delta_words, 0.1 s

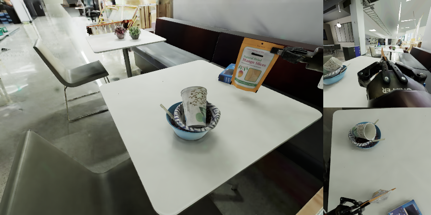R 431 199 617, -79 -8 61, 61 1 79, 4. Camera 422, -2 60 80, 100 4 0

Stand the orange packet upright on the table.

R left 1 down 15 near 16 tipaway 1 ccw 1 tipright 6 close 4
